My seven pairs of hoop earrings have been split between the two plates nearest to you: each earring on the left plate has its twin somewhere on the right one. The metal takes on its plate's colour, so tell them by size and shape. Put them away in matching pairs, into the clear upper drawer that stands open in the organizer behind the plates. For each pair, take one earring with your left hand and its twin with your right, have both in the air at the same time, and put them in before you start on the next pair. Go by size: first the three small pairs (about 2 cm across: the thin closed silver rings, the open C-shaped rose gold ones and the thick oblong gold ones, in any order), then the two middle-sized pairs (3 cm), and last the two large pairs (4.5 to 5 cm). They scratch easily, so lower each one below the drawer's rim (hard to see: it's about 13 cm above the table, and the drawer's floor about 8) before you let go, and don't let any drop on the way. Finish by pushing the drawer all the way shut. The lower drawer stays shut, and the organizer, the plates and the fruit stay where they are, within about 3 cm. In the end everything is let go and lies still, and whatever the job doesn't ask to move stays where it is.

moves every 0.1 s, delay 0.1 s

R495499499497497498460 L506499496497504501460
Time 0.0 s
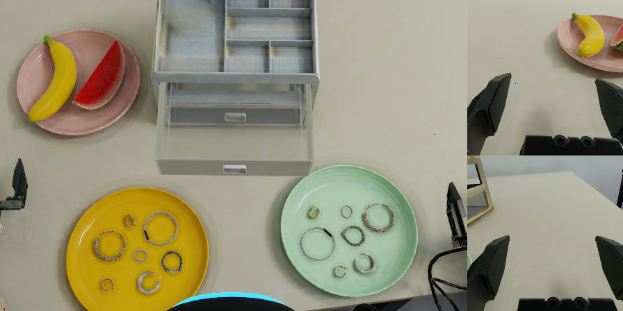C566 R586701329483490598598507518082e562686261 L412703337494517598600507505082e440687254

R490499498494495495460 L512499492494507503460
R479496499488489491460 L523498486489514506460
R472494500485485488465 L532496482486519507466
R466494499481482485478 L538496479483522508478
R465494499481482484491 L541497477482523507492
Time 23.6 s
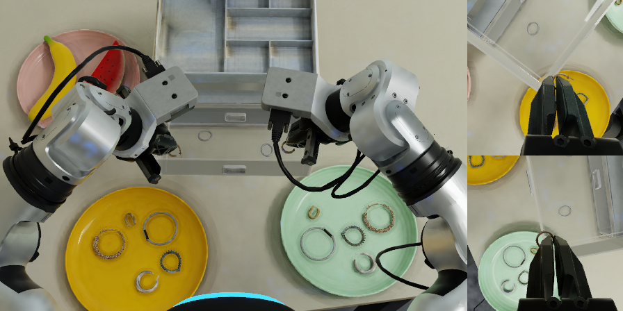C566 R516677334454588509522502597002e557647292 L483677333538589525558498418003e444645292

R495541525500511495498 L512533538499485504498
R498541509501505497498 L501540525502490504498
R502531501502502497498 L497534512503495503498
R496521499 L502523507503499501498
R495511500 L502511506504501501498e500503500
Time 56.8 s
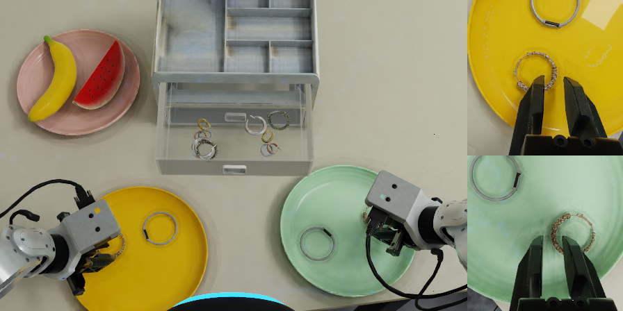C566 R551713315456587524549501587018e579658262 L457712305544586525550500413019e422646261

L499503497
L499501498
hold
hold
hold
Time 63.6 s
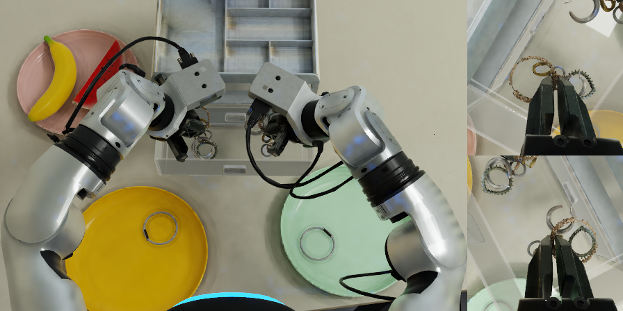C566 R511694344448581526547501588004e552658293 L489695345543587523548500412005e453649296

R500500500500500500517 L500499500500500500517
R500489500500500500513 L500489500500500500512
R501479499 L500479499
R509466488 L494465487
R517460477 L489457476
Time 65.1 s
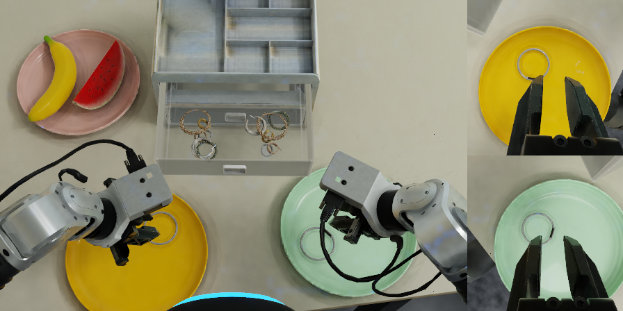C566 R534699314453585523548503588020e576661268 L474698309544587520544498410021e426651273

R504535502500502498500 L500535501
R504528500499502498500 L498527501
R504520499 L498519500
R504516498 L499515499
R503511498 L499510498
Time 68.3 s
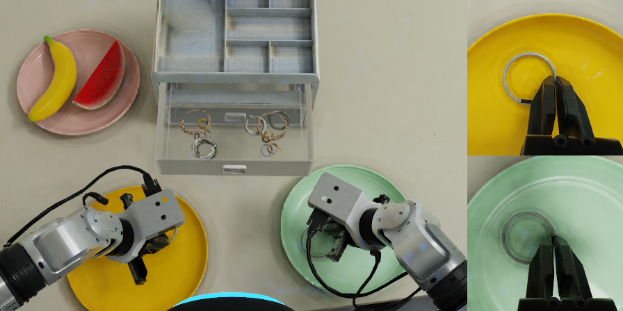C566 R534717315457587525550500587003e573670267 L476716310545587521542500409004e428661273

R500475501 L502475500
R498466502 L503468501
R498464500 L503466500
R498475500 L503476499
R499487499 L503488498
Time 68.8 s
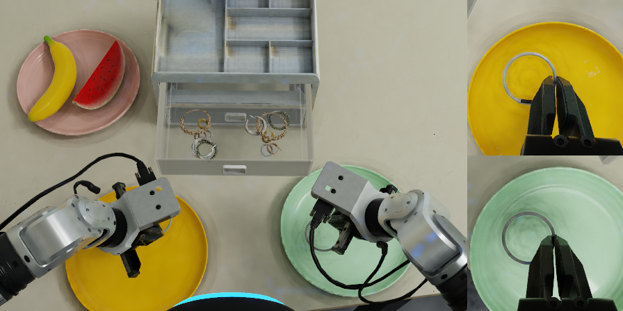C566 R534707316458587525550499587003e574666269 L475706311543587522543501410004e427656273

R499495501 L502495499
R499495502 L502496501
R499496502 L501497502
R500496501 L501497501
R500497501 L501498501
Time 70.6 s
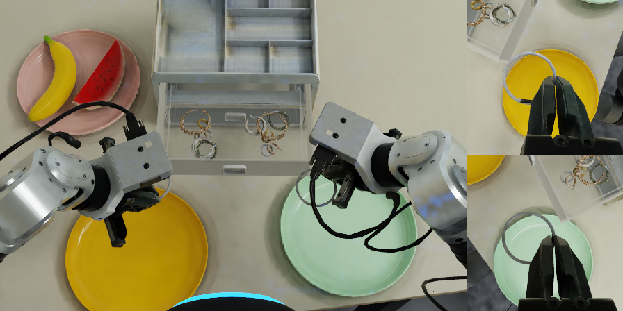C566 R527676324450582527545498589003e570651280 L478674314550584522537502407003e429641277

R472501551497517500498 L515491559498499499498
R474504554499520499498 L514506567499498499498
R476518547500521499498 L514531560
R477529539501521499498 L511543553502498500498
R487535519502515499498 L506549534
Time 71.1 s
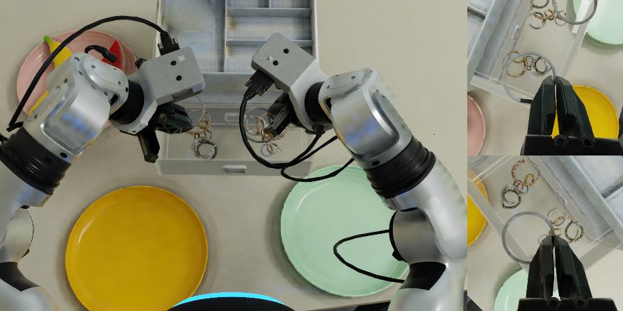C566 R510678343453581534563503578003e551651294 L488673337555581518533498406003e443640291

R498536503503509498498 L501546521502498501498
R503528496503504498498 L498534511
R497517496504500499498e505514494 L500525506
R498509500504500498498e504505497 L499516504
R494509497 L500513502
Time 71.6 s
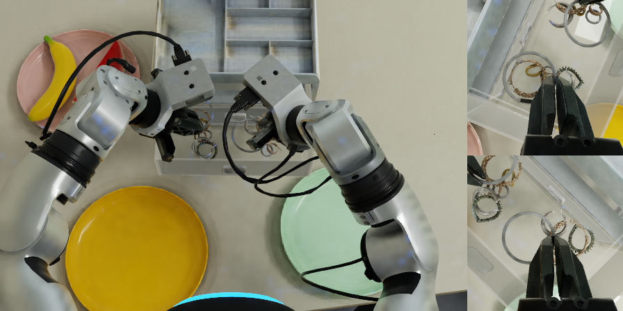C566 R510692345459581541572502569003e547663294 L489690343556581519535498406003e448650295

R494506497 L500507502
R495502498 L500504501
R495500499 L499502501
R495500499
R495500499
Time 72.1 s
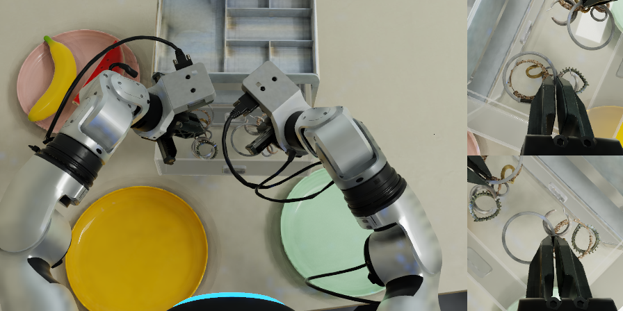C566 R509694344459581541572501569003e548664293 L489692344556581519535499406003e449651295

R496500499
R497499499
R498498500
hold
hold
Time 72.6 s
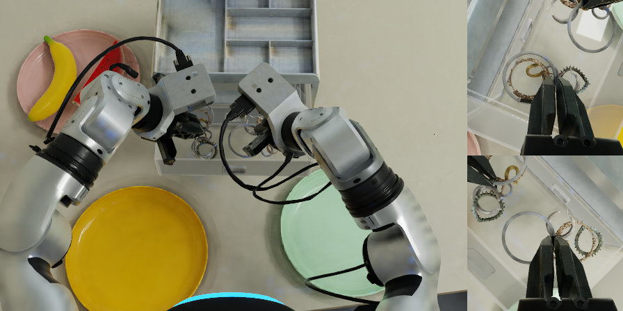C566 R508694344459581541571500570003e547664293 L489693344555581519535499406003e449651295

hold
hold
R500500500499500500517 L500499501501500500517
R500500500499500500517 L500499501501500500517
R500488500499500500512 L500488500500500499512
R500476499 L500477500
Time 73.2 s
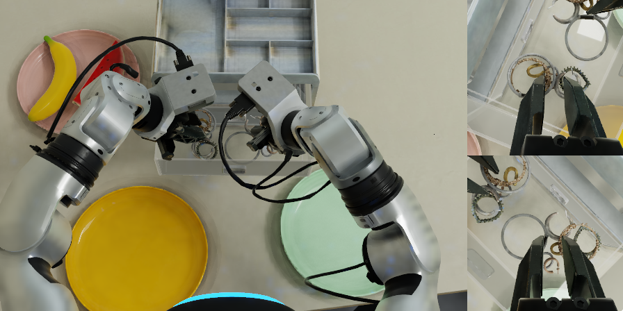C566 R508693345459581542571499570018e548663293 L489693344554581520535500406018e448650294

R499461492502495503500 L487465494500499499500
R498453485504491507500 L475459489500497498500
R491464467507484511481 L458472480500495496500
R484479452508480513481 L451488474500495494500
R481499446509494511493e519532480 L445503471501494494500
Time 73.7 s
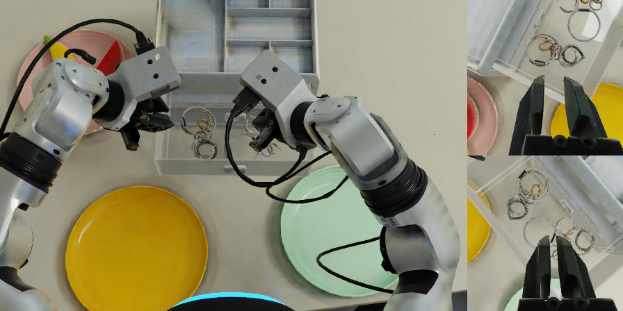C566 R506679338448575540561500579003e551659293 L476680341553581525541501409019e440644289

R482508448509510508500e510538477 L448507472502495494500
R485521459505515508500 L458507477503497494531
R490530471504518509500 L465506482503498494531
R495525489503515507500 L476504488503499495518
R499516505504511503500 L481503492503498496500
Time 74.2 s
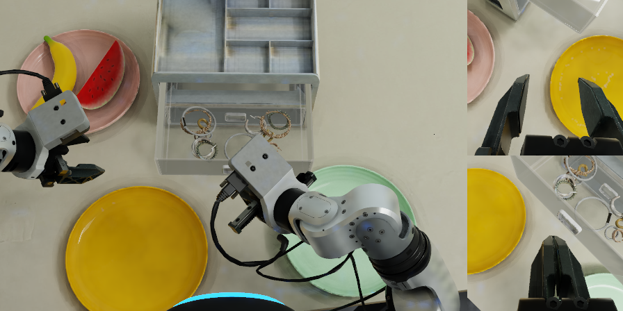C566 R500688320444565552569501572000e555676282 L454685330556577531549500413048e426645272

R503511512504509500500e506502494 L487501495502498497500
R502511508501506500500e508499496 L489501496501498498500
R501507504 L494499498
R499504501 L496499499
R501503501 L497499499
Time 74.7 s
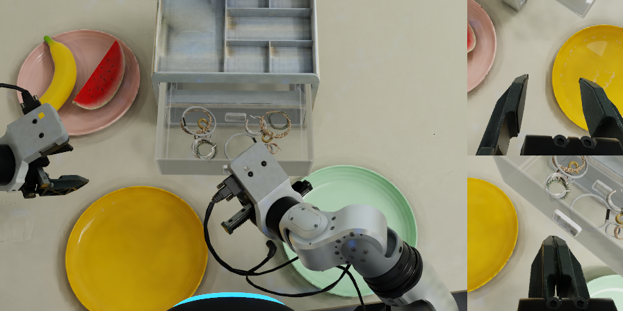C566 R500691323449562560576500565000e556679279 L450686327557575533549501413049e424645268

R501503501 L497500499
R502503500 L498500499
R502503500 L498500499
R501502500
hold
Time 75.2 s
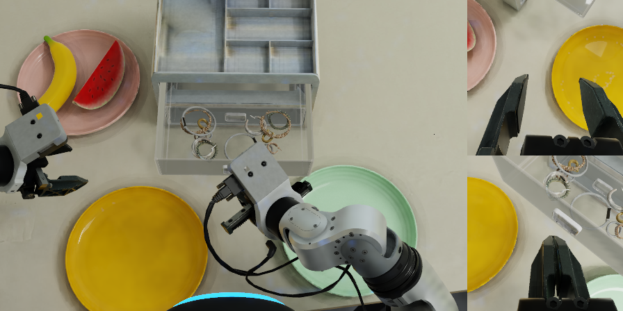C566 R500692323449562560576500565000e556679279 L449686327557575533550500413049e424645268

hold
hold
R501501505
R501501511
R501500517
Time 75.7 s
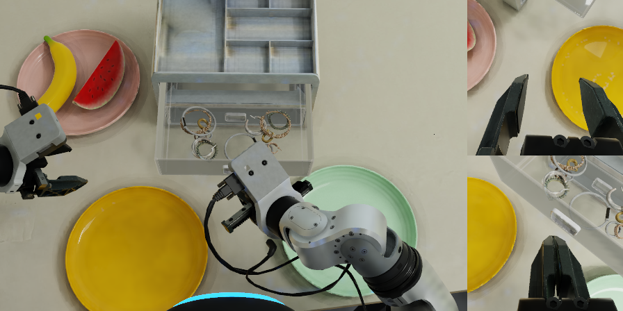C566 R500692324449562560576500565000e556679279 L449685327557575533550500413049e424645268

R501500521
R502500526
R502500530
R503500535
R503500538
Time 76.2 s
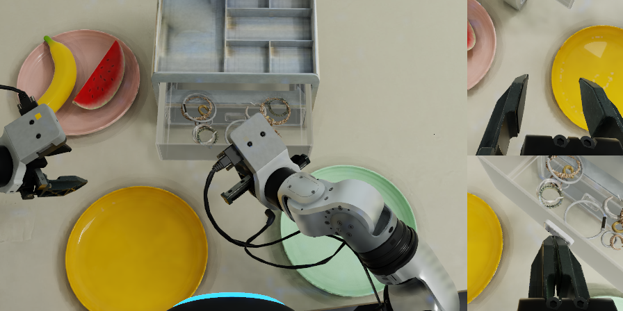C566 R500692334449562559576501565000e554675284 L449686327557575533550500413049e424645268

R504500539
R504500540
R503500536
R503499533
R503499526
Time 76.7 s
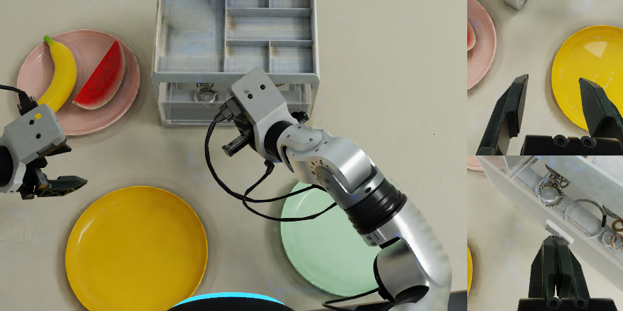C566 R500693350449563559576501565000e550667290 L449686327557575533550500413049e424645268

R503498521
R502497515
R501496512
R500495507
R500494505
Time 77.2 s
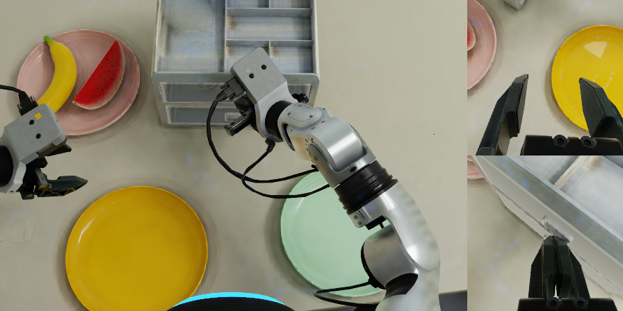C566 R500694356449564558576503565000e547664293 L449686327557575533550500413049e424645268

R501493505503500500500
R501493504
R500492504
R500492504
R501493504
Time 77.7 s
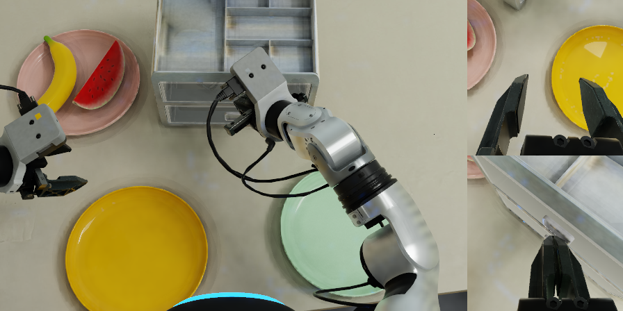C566 R500694356448563558576502565000e546664293 L449686327557575533550500413049e424645268

R501494503
R500496502
R500497502
R500498501
hold
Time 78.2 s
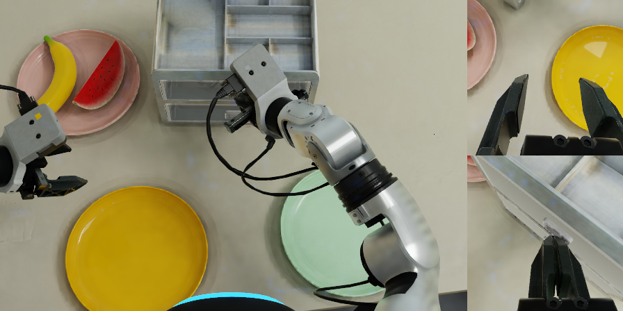C566 R500693357449562559576501565000e547664293 L449686327557575533550500413049e424645268

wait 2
R502500490
R504499481
R514500464499499500540
R520500451497498501540
R529497447498497501539
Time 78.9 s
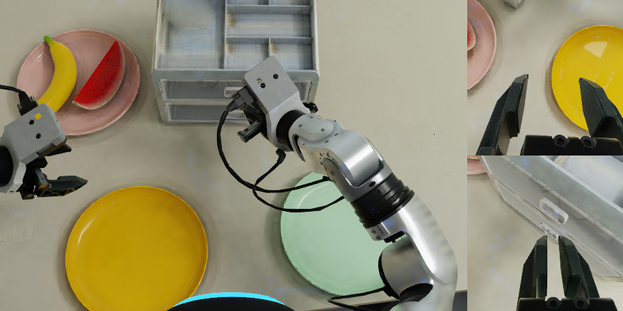C566 R506692351451562562578498563021e554666289 L449686327557575533550500413049e424645268

R532493448498496502519
R529494458498497502506
R523495466498497502500
R515497476498497503500
R512499482498498502500
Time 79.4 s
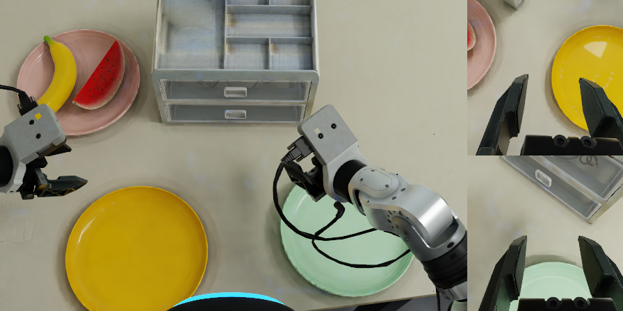C566 R522690334452562562578497563049e570668275 L449686327557575533550500413049e424645268

R507500487498498503500
R506502489497499502500
R503504492497499502500
R500505494497499501500
R500506495497499501500
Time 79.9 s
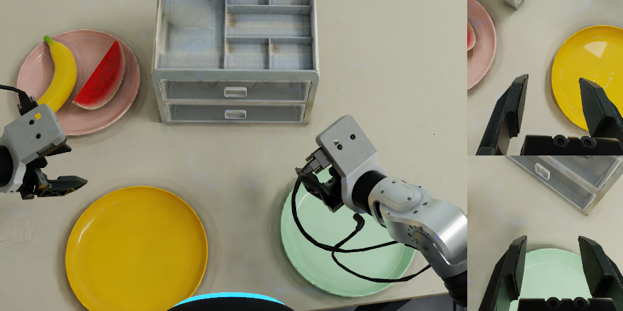C566 R526688331450561562577498564049e574666270 L449686327557575533550500413049e424645268

R501506495496500501500
R501506495496500501500
R501507496496500500500
R501506496497500500500
R500504497
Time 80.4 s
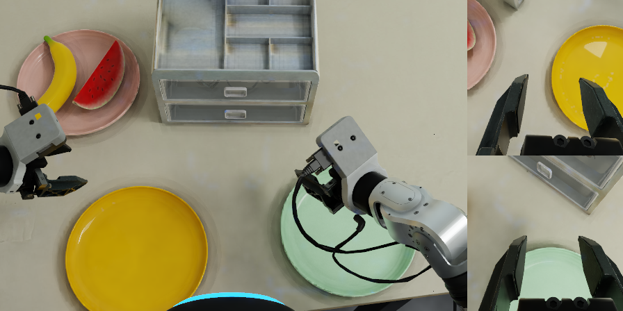C566 R526689331450561561577499564049e574666270 L449686327557575533550500413049e424645268

R499503498
hold
hold
hold
hold
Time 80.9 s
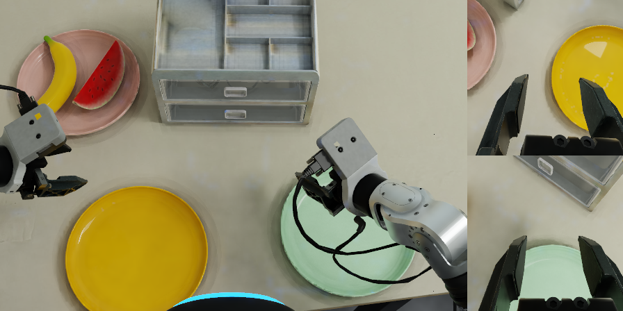C566 R526689330450562560577500564049e574666269 L449686327557575533550500413049e424645268

hold
hold
hold
hold
hold
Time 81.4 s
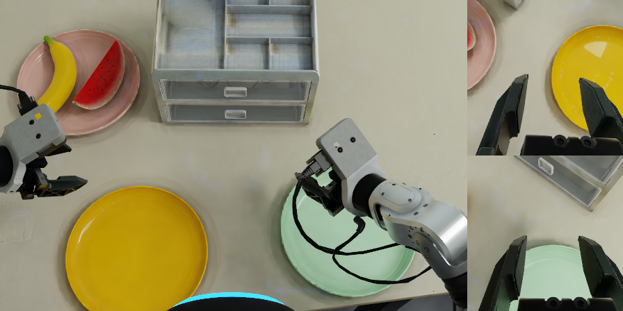C566 R526690330450562560577500564049e574666269 L449686327557575533550500413049e424645268

hold
hold
hold
hold
hold
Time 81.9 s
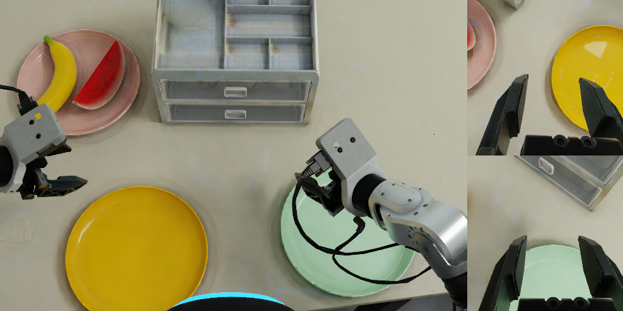C566 R526690330449562560577500564049e574666269 L449686327557575533550500413049e424645268

done
